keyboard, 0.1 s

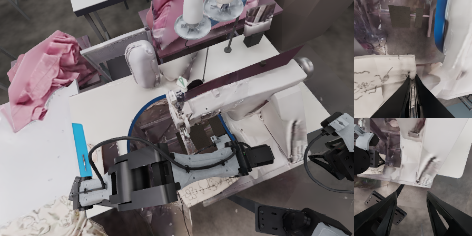R 359 461 63, -17 95 25, 85 2 53, 60. L 163 666 57, 17 98 8, 91 -19 38, 9. Camera 712, -6 94 34, 100 7 0

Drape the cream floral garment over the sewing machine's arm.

L> f1 x9
